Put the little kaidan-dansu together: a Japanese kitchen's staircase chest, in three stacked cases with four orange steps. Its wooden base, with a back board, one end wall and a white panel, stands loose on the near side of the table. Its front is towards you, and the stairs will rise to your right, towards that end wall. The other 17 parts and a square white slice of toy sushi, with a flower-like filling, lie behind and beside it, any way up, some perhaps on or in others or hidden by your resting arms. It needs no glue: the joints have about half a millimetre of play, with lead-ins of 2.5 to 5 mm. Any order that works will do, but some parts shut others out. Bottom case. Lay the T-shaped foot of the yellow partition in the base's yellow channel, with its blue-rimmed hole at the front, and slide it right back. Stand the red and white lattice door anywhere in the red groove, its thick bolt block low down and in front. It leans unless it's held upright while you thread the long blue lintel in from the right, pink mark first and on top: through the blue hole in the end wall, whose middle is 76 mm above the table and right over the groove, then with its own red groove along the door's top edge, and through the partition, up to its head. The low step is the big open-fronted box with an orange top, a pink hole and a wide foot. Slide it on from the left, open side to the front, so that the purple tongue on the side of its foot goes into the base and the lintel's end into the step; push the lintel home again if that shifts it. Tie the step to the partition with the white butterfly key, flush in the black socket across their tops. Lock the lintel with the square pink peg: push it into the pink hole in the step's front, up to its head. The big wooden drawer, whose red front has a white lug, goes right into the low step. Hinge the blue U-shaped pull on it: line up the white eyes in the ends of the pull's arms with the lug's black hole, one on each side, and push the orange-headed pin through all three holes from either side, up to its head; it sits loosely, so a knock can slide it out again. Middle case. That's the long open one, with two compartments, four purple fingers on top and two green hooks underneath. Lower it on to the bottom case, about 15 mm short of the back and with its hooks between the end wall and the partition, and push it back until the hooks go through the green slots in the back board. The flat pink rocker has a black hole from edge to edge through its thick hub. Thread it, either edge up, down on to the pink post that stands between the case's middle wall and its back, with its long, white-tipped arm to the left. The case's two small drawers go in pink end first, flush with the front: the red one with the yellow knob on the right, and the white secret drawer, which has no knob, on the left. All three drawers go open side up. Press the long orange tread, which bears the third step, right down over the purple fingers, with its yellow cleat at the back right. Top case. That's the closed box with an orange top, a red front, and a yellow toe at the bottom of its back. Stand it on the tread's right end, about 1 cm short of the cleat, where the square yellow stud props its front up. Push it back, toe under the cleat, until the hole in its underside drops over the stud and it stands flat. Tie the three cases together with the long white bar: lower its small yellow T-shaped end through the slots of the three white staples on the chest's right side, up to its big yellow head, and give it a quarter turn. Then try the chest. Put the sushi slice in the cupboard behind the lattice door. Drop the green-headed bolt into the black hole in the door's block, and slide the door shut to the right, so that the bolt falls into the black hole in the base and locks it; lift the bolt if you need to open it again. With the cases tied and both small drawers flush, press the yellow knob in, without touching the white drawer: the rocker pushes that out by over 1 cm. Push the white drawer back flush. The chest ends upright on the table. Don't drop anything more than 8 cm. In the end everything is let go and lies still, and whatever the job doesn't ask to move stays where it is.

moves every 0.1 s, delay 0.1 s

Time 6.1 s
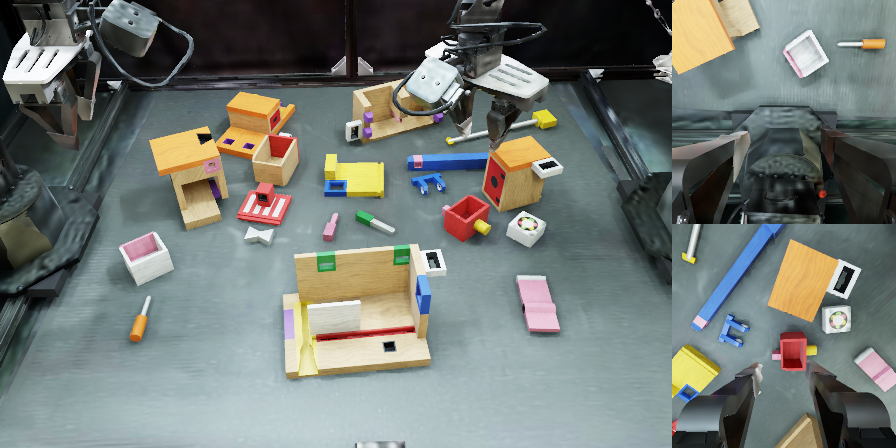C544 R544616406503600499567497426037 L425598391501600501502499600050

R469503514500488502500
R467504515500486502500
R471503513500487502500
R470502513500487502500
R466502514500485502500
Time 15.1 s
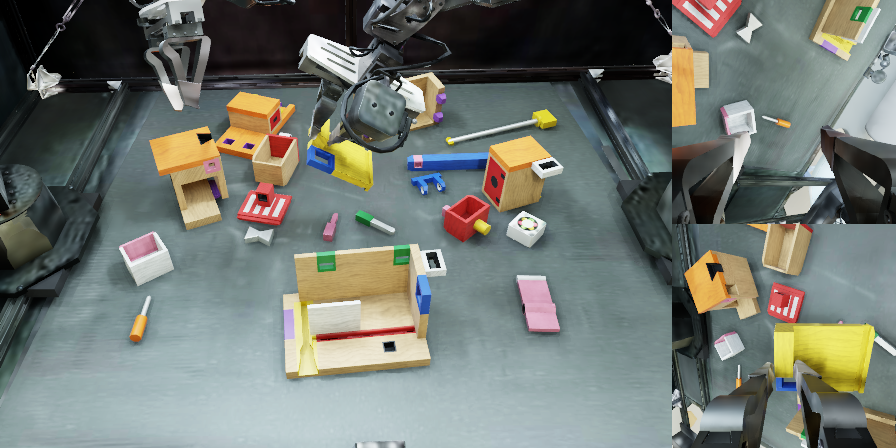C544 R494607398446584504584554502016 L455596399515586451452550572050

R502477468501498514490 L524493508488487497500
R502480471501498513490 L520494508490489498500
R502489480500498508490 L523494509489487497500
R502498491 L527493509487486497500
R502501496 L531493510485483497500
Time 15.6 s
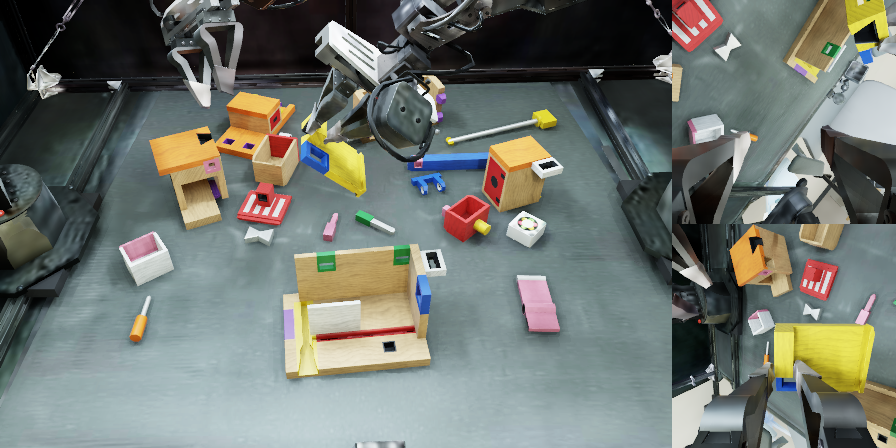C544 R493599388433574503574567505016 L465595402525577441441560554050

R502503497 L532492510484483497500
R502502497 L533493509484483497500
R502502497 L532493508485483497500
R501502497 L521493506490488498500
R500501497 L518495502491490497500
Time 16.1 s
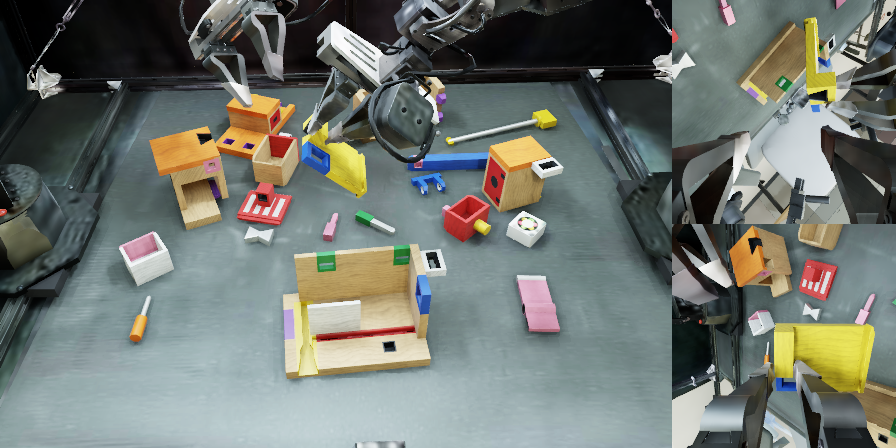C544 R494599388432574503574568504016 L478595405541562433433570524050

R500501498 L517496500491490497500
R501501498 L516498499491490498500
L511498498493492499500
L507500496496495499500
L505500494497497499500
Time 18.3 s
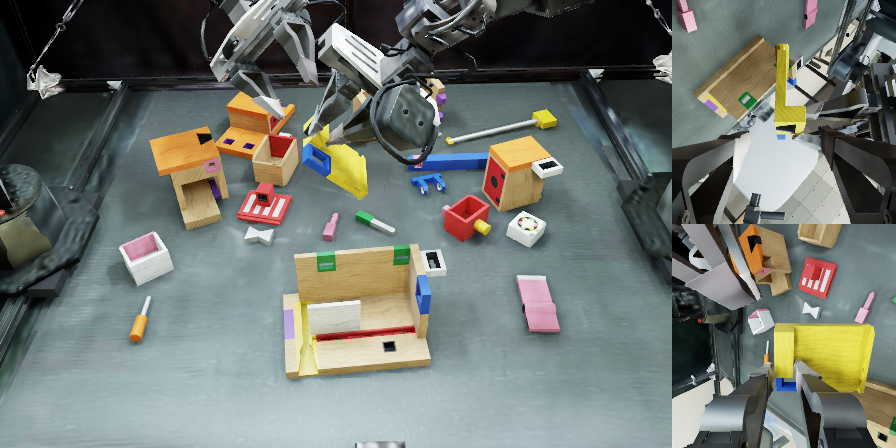C544 R494599387432574503574568504016 L488597402552553433432573504050

L502501498
L504503496
L504503496
L504504495
L504505495
L504505497
L504506496
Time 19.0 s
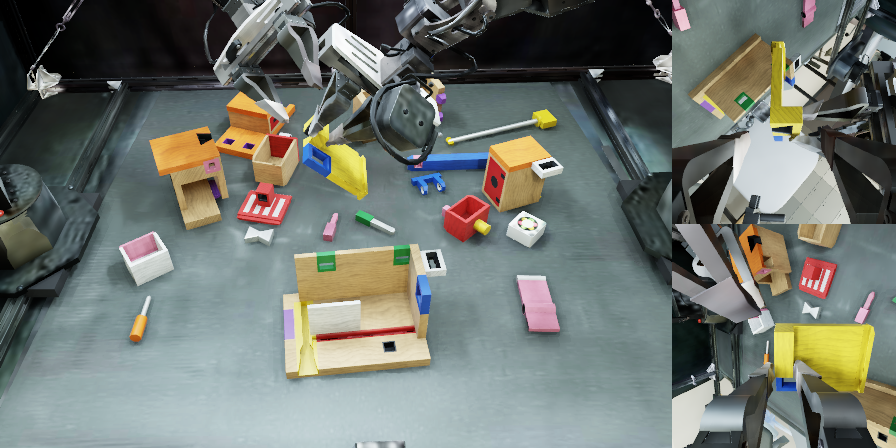C544 R494599387432574503574568504016 L489597400553552433432574504050

L505507495
L504507496
L504507496
L505508496
L504508497
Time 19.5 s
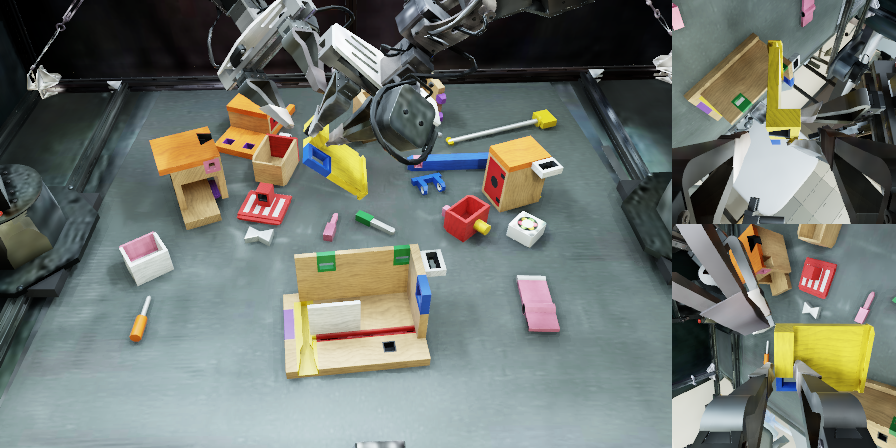C544 R494599387432574503574568504016 L491598398553552433433574504050

L504508496
L505509496
L504508496
L504508496
L504508495
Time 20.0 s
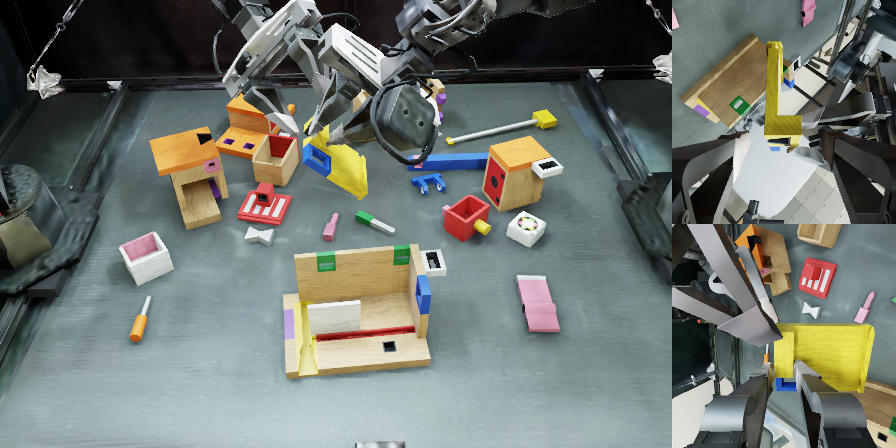C544 R494599387432574503574568504016 L492599396553552433433574504050

L504508496
L503507498
L501506500
L501505501
L501504501
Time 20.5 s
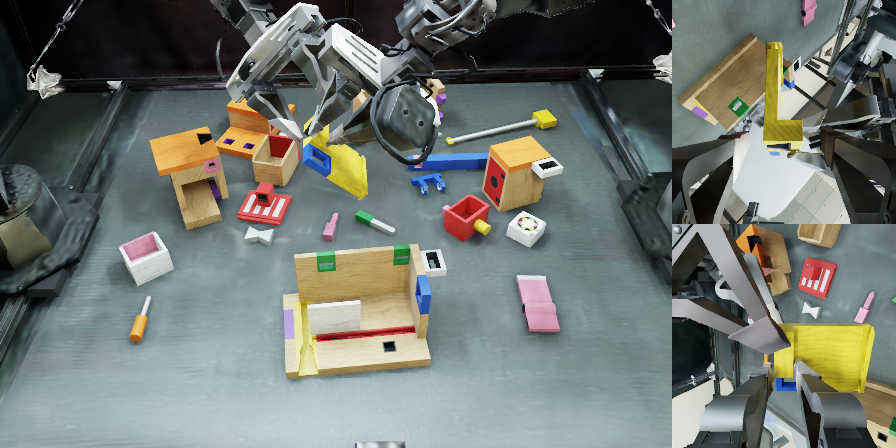C544 R494599387432574503574568504016 L493600395553552433433574504050

L501504501
L501503501
hold
hold
L500500501500500499460
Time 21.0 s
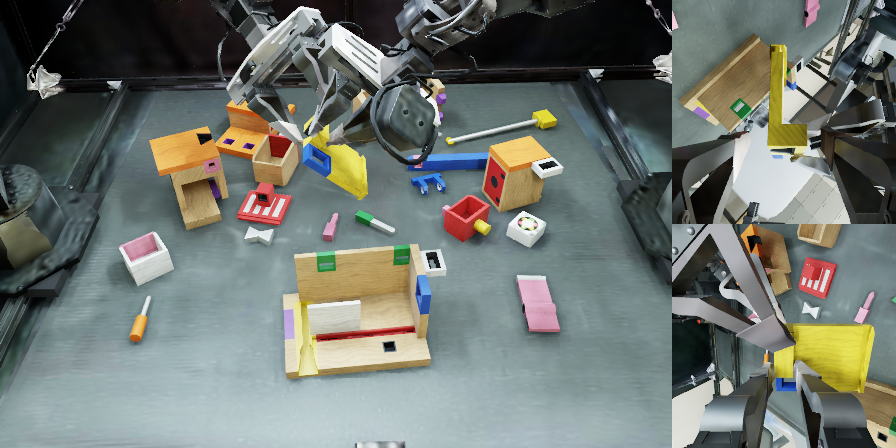C544 R494599387432574503574568504016 L493601395552552433432573504050

L500500501500500499460
L500500501500500499463
L499501501501500500473
L499501501501500500473
L499501501500500500473
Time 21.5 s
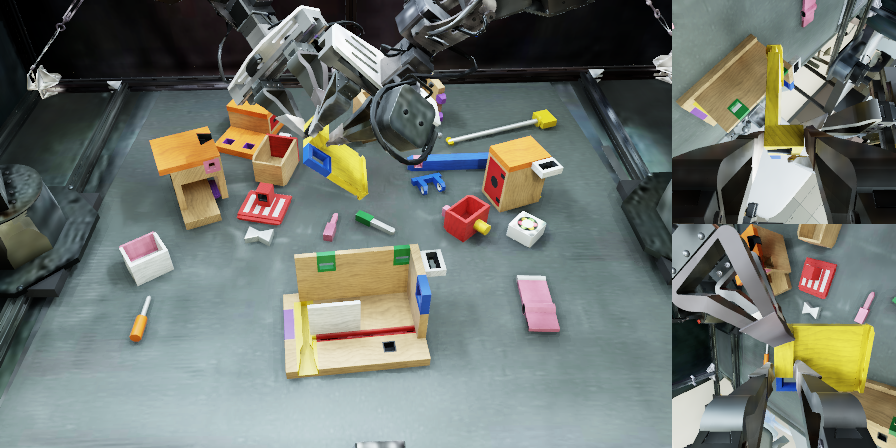C544 R494599387432574503574568504016 L494601395553552433433574504027

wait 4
R500500500500500500515
R500500500500500500515
R500500500500500500512
hold
L502498500
L502498500
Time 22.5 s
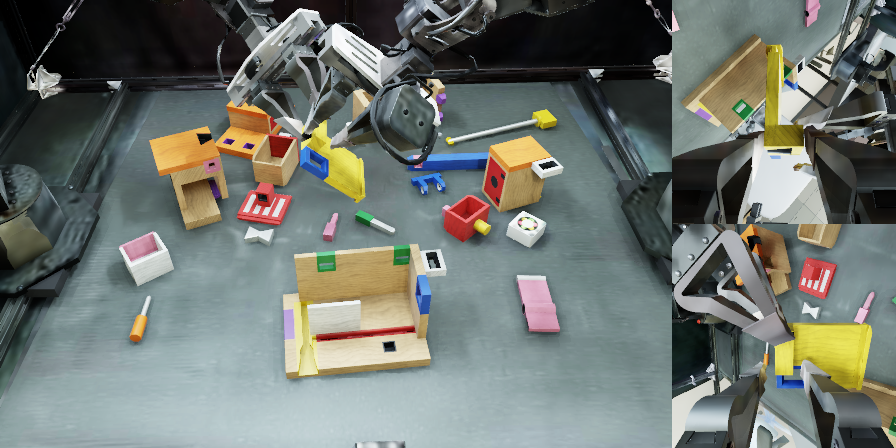C544 R494599387432574503574567504029 L493602395552552433433574505027

L502498500
L501498500
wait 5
R508492499
R516484498501499499500
R523479499499502498500
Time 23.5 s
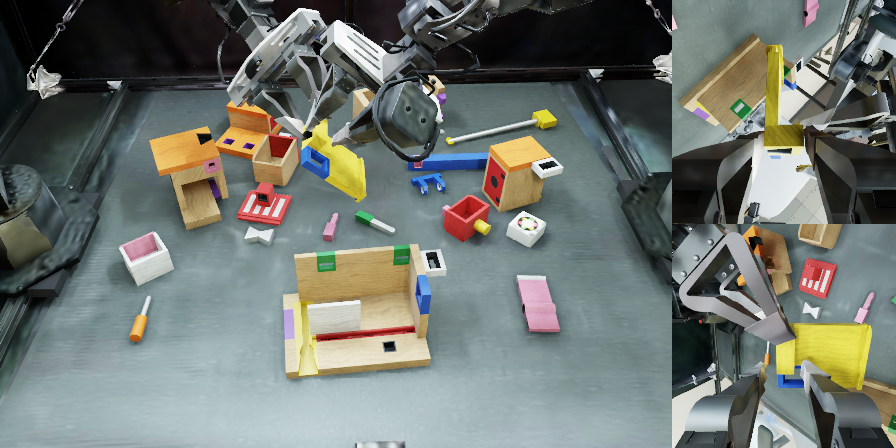C544 R495599388432573503573568504029 L493602395553552433433574504027

R527481498498505497500
R531486498495511495500 L502495501501500499490
R534492499494516494500 L503490502502500498490
R535499499493517493500 L503488487502499503490
R534502500494516493500 L501489472501499508490
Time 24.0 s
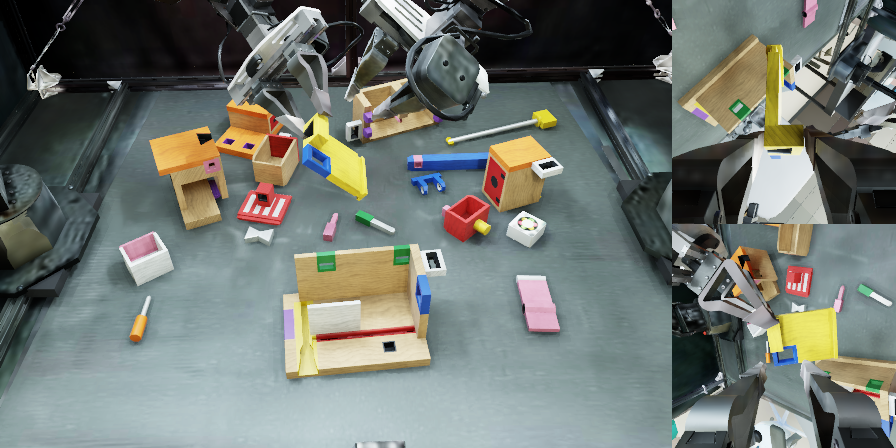C544 R506589387435576507575565491029 L493601395553552433433574504027

R527504500496512493500 L501490467501500508490
R524504500496511494500 L500492462500501509490
R523506501496511494500 L499493461500500511490
R524506501495512494500 L498494458500500512490
R517506500497508495500 L499494468500501507490
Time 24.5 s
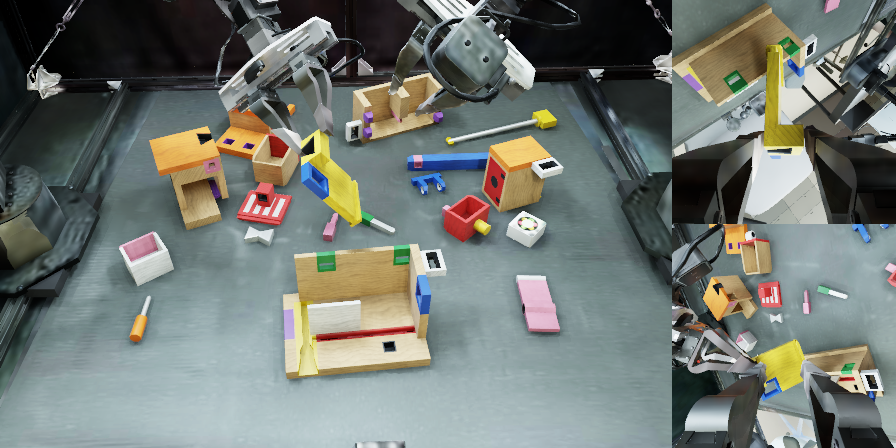C544 R519588387444582513575557467029 L493599381545560433419559499027

R518506500497508495500 L499497468500501507490
R520506500496510495500 L499500466500500510490
R524507501495512494500 L498502458500500512490
R518506500497508495500 L498502466500502508490
R518507500497508495500 L499505468500501509490
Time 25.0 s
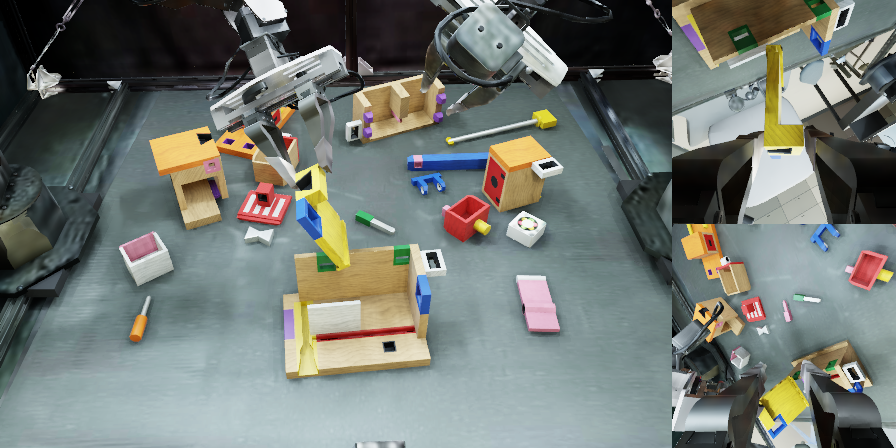C544 R527588388451585516572550452029 L492599366535565432411545497027

R521508500496510494500 L500510467500499512490
R525507500495512494500 L500513460500499514490
R518507500497509495500 L500509468500501509490
R517507500497508494500 L500513471500501509490
R520508499496510494500 L500519472500500511490
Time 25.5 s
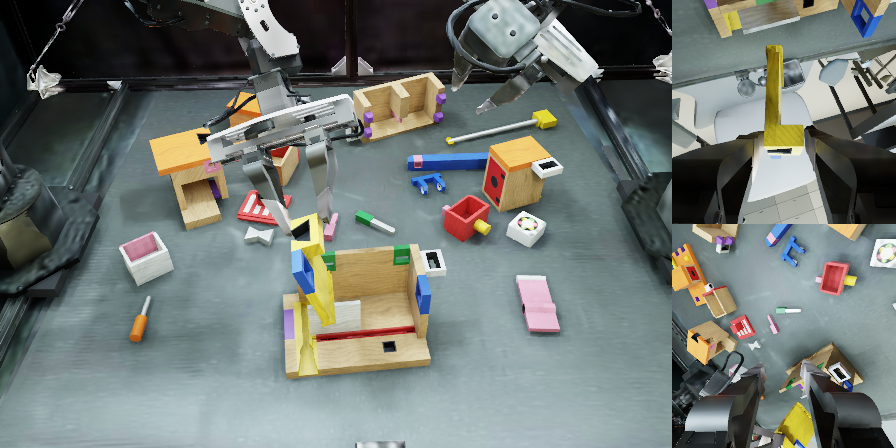C544 R536589388457589517566544439029 L492603353524569432404528495027

R524509500495512493500 L500524466499499513490
R517507499497508495500 L499517472500501509490
R518508500497508494500 L499521478500500510490
R522508500496511494500 L500527481499499512490
R525508500495512493500 L499532480499499513490
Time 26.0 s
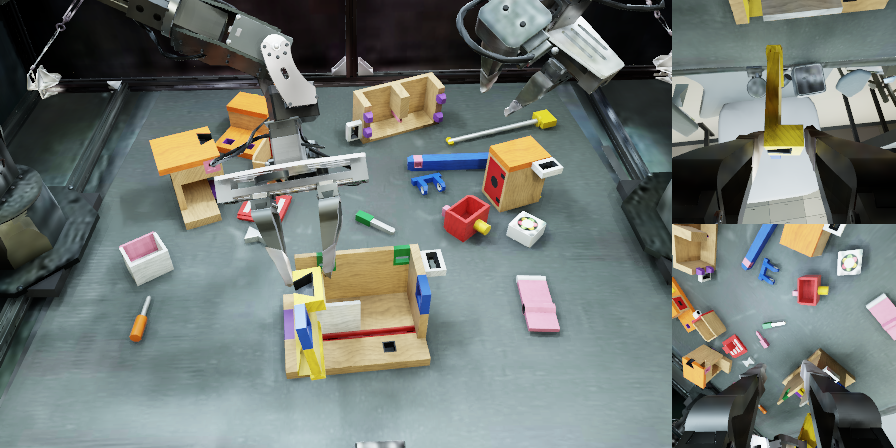C544 R544589388465592517558536427029 L492612343513571431401511492027

R530509500494515492500 L499529486499500509490
R534510501493517491500 L498527493500501505490
R538511501492519491500 L500517499
R539512502492520490500 L499508499
R538512503492520490500 L499502499
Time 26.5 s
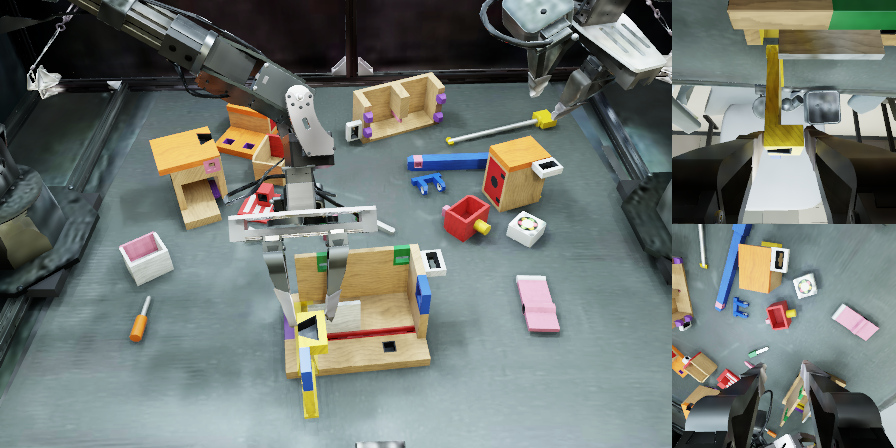C544 R558591387476596514540523411029 L492623339506571430400500491027

R538512503492520490500
R536512502493519490500 L499501499
R532512502494517491500 L499501499
R526511502495514492500
R516509502497508494500 L499501499
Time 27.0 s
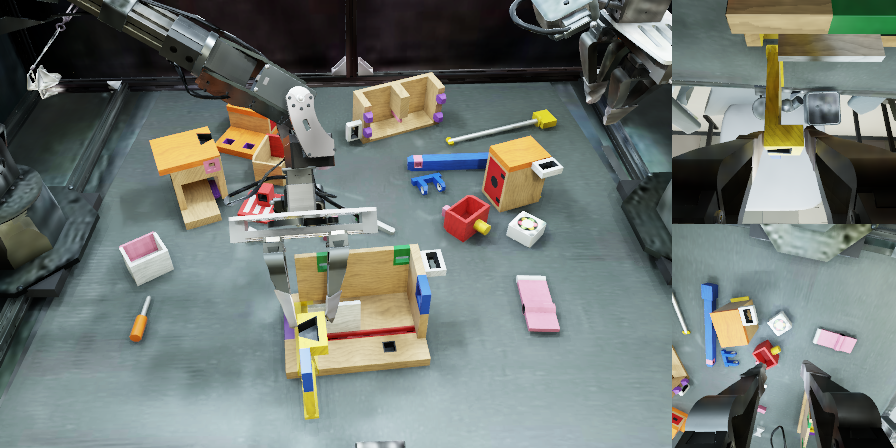C544 R572593388488599508517510402029 L492623339506571430400500491027

R513509502497507495500
R512509502497507495500
R512508502498507494500
R510507502498506495500
R510507501498505495500
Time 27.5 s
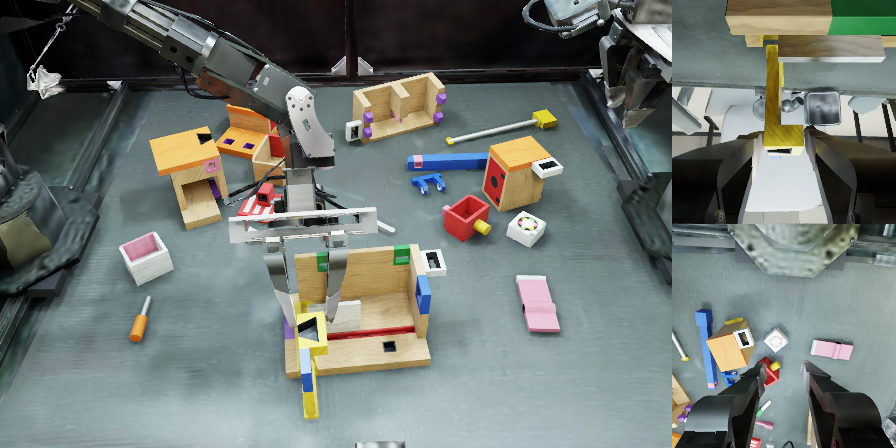C544 R578595388493600504506504400029 L492623339506572430400500492027

R509507502498506495500
R509507502498506495500
R508507502499505495500
R505506502499503496500
R503505501500502496500
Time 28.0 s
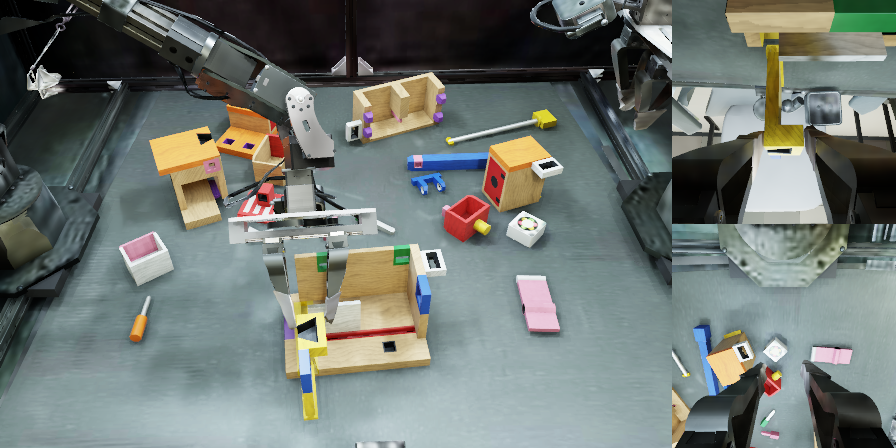C544 R582596388495600501499501400029 L491623339506572430400500492027

R501505501500501497500
R501505501500501497500
R501504501500500497500
R500505501500500497500
R500504502500500497500
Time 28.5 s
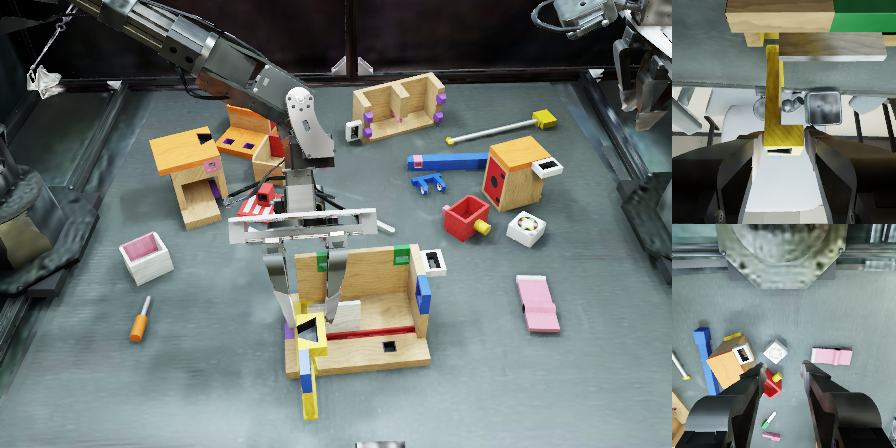C544 R582596388496600501498501400029 L491623339506572430400500492027

R500503501
R500502501
hold
hold
hold
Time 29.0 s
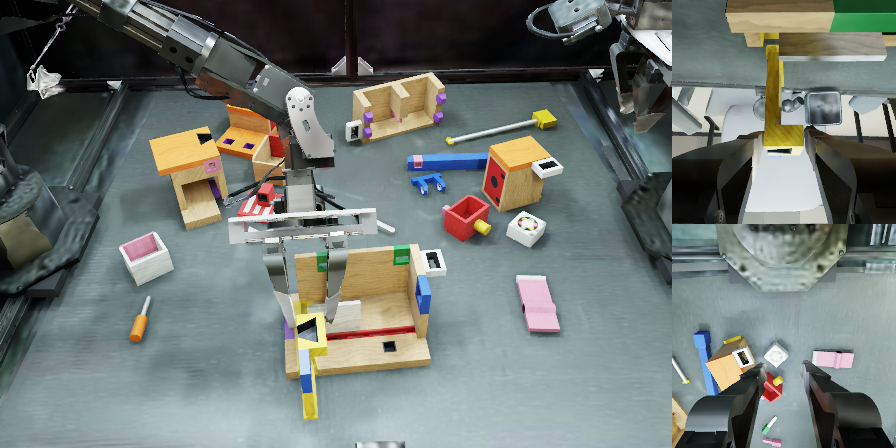C544 R582597388498600501498501400029 L491623339506572430400500492027

hold
L500502500499500500490
L500503500
L500506501
L500508502
L499508504
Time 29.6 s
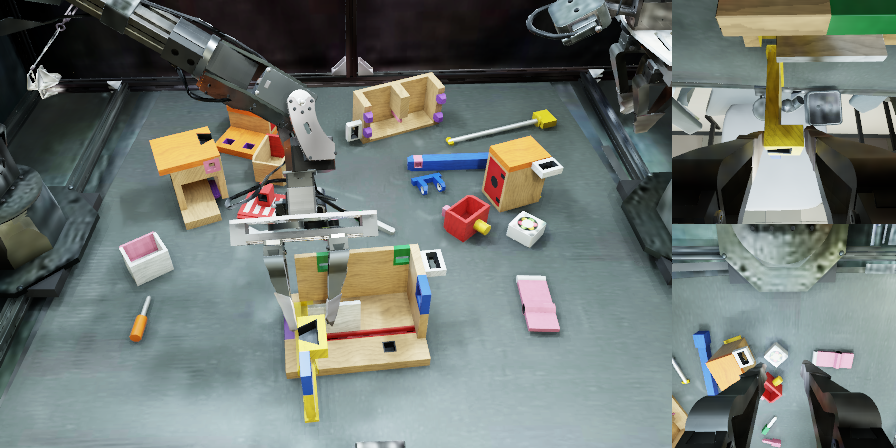C544 R582597388498600501498501400029 L492624339506571430400501493027

L499508505
L499505507
L499501510
L498499512499499500490
L498498511
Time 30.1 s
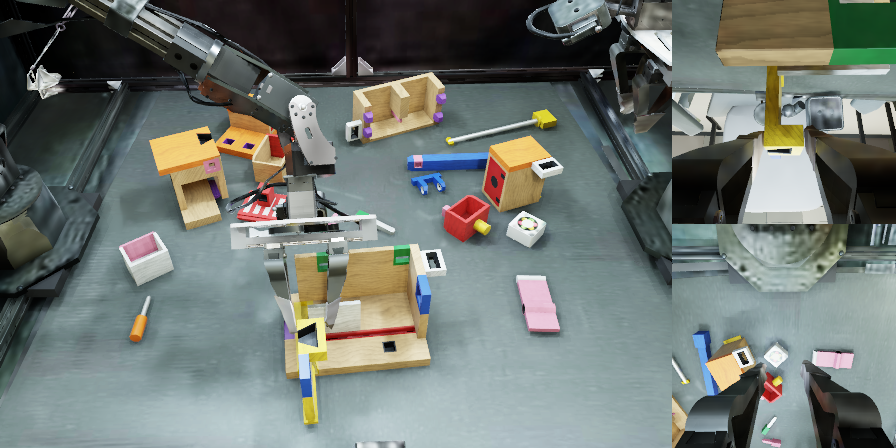C544 R582597388498600501498501400029 L491625339505571430400501493027

L499497511
L499497511
L500497511
L499496512
L499496512
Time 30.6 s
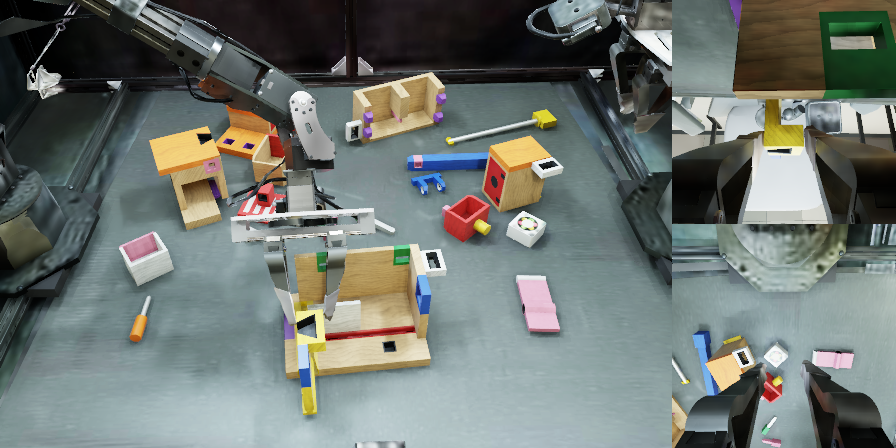C544 R582597388498600501498501400029 L491626343505570429400501493027

L499496512
L499496512
L499496512
L499496512
L499498511
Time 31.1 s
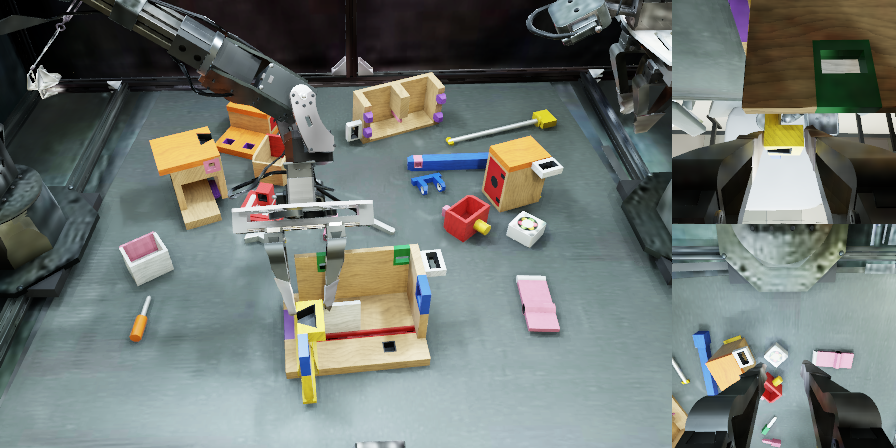C544 R582597388498600501498501400029 L491626346505570429400501493027

L499500512500499500490
L500501513
L500501510
L499501507
L499501506
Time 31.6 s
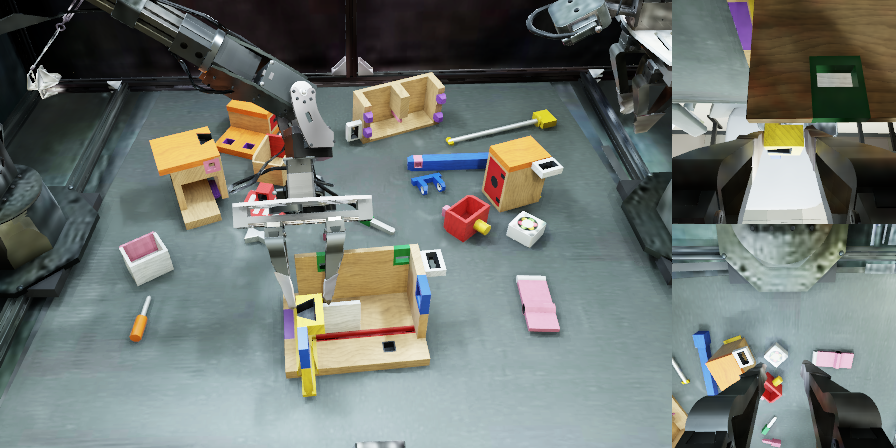C544 R582597388498600501498501400029 L491626348505570429400501493027

L499501506
L499501506
L499501506
L499501505
L500500504
L500500503
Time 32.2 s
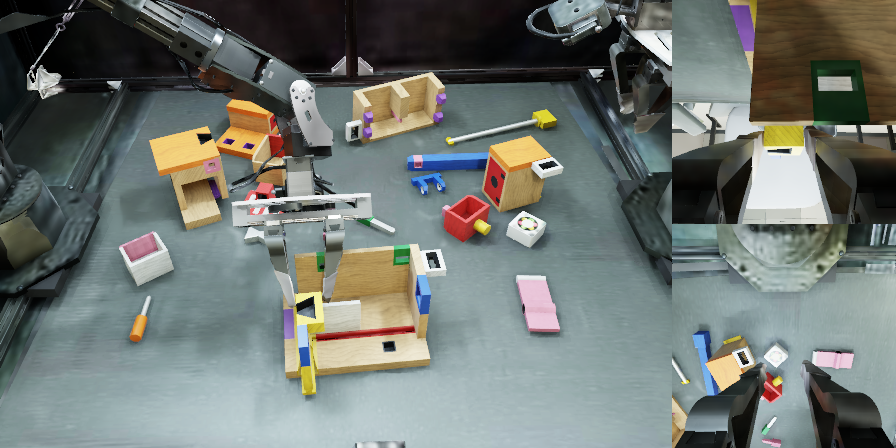C544 R582597388498600501498501400029 L491626348506570429400501493027

hold
hold
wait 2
L500501500500499501516
L500501500500499501516
L500501500500500501513
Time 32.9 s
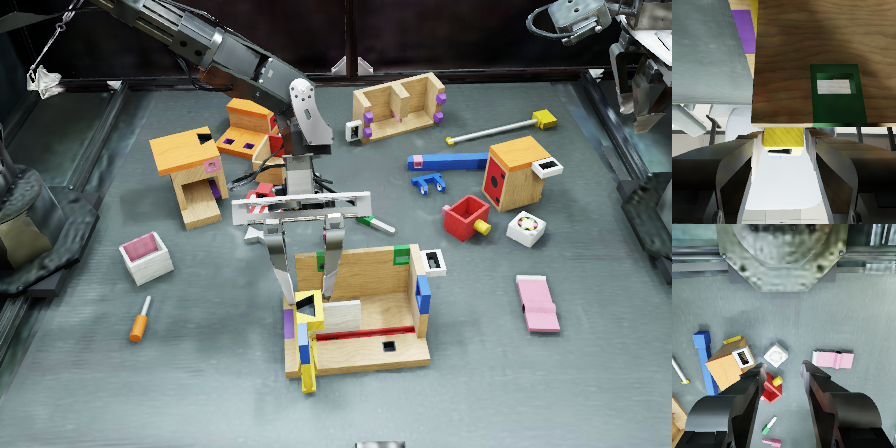C544 R582597388498600501498501400029 L490626350506570429400501492034

L500499497
L501498497
L500499497
L500499497
L501499497
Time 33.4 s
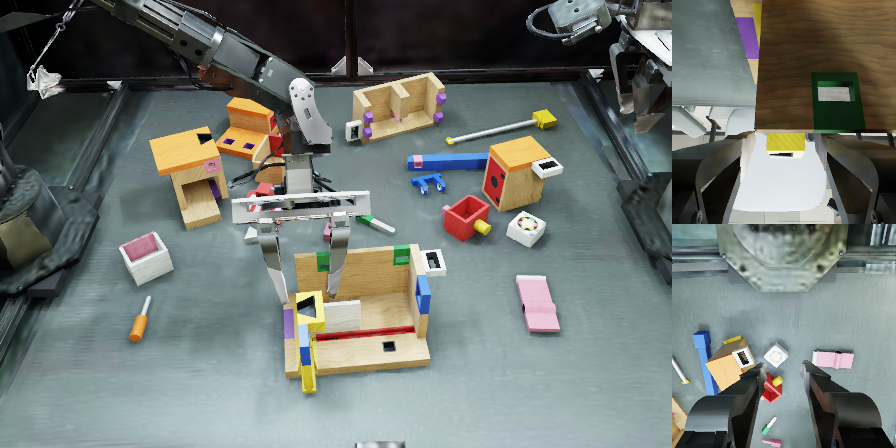C544 R582597388498600501498501400029 L490627350506571429400500492041

L501499498
L501499498
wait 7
L503498500500499499500
L505496500
L504488509
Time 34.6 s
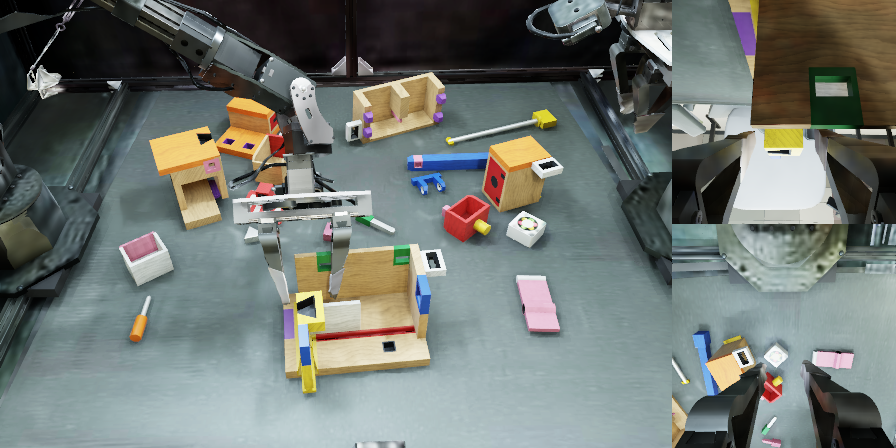C544 R582597388498600501498501400029 L491626350506570429400500492041

L501481517
L492483518506503497500
L487484516512504494500
L481491511516506491500
L477498508519508490500
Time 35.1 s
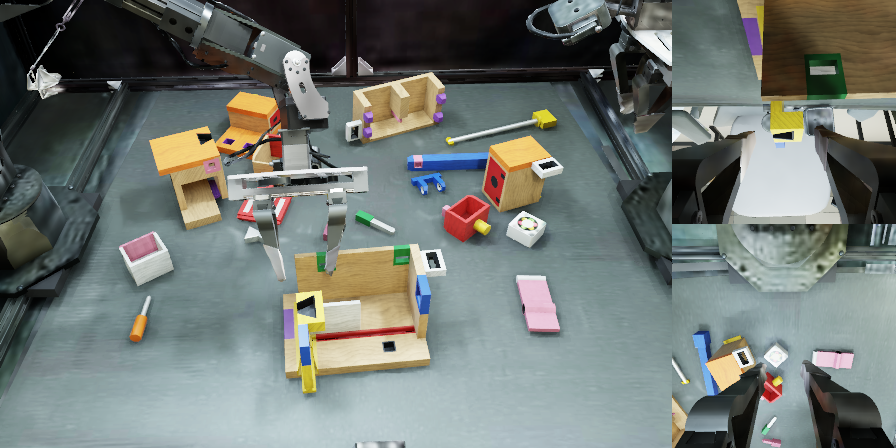C544 R582597388498600501498501400029 L490622354505574433400502494041

L477503504520509490460
L477505501521509490460
L479507497521509490472
L480508494521509490493
L482510492521509489500
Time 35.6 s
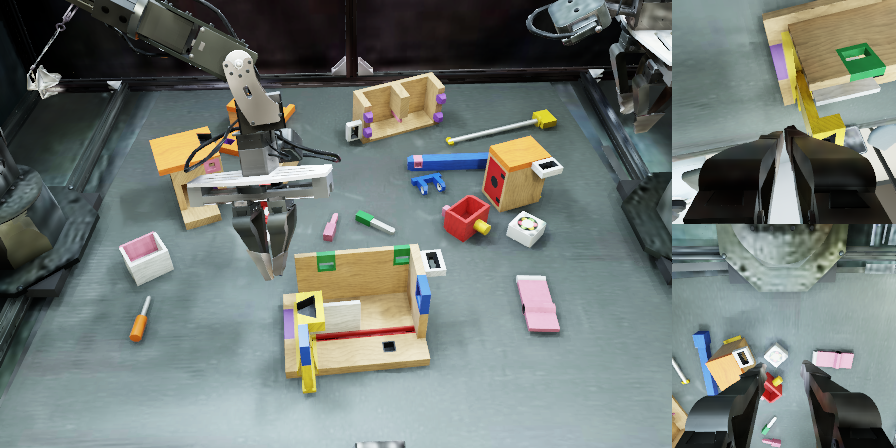C544 R582597388498600501498501400029 L480623354511590459402516510000

L484511490521510489500
L488512489521510489500
L489512488521510490500
L493512487521511489500
L495512487522511489500
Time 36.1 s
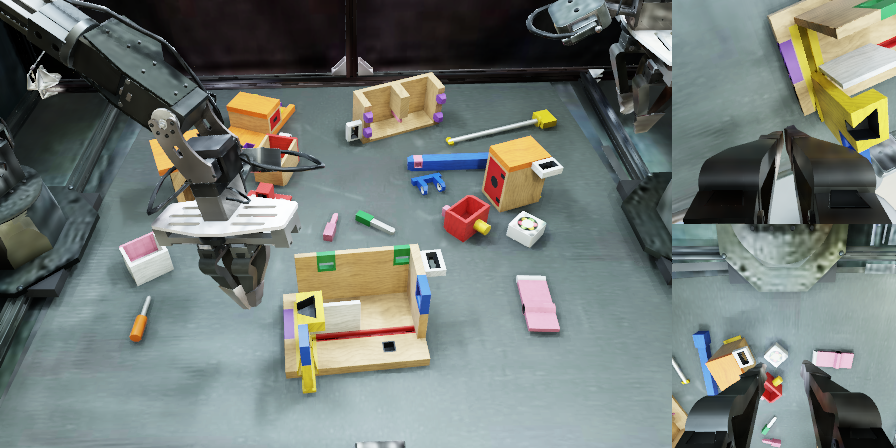C544 R582597388498600501498501400029 L475627348521597485407524528000

L498513487522511490500
L500514486523511490500
L505511485522512490500
L508509484522512490500
L510508484522511490500
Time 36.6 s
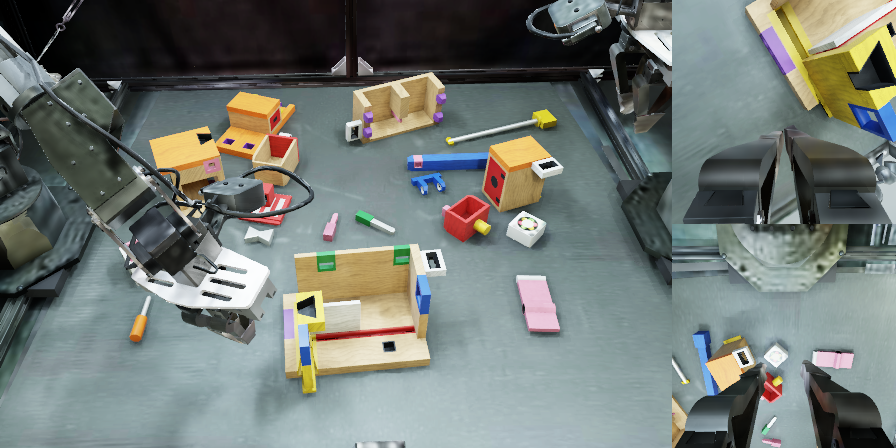C544 R582597388498600501498501400029 L474632341534593512416525548000

L511508485522511489500
L513507484522511489500
L514506485522511489500
L515505485522510489500
L516505486522510490500
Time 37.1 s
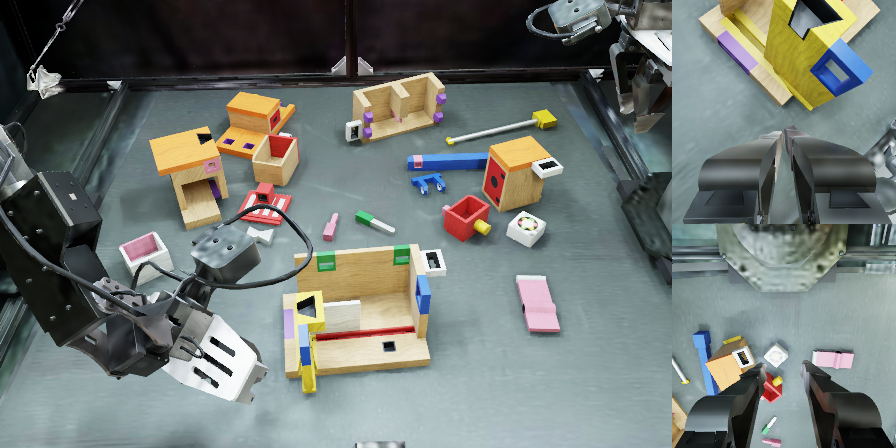C544 R582597388498600501498501400029 L478636334550580533427518566000

L517504486522510490500
L518503487521510489500
L513500492514507492500
L513500494513507493500
L515499497514506493500
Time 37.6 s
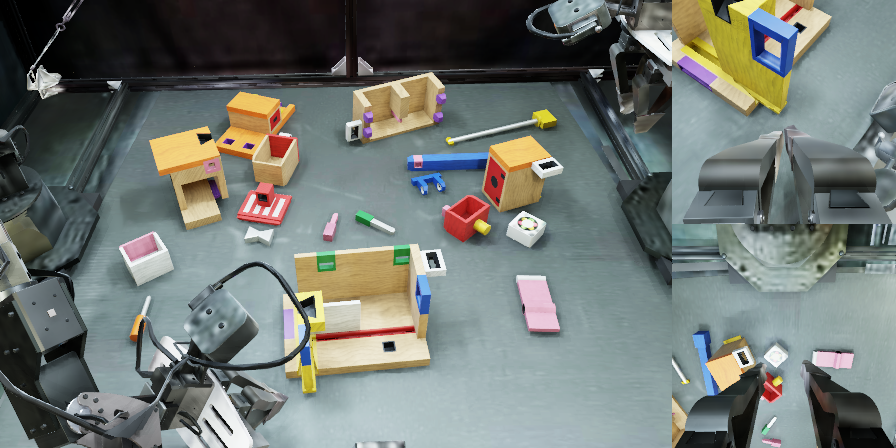C544 R582597388498600501498501400029 L484639328563562546437507577000

L515500498514506493500
L511499500509505495500
L509499504505503497500
L508498507503502498500
L507500509503502498500
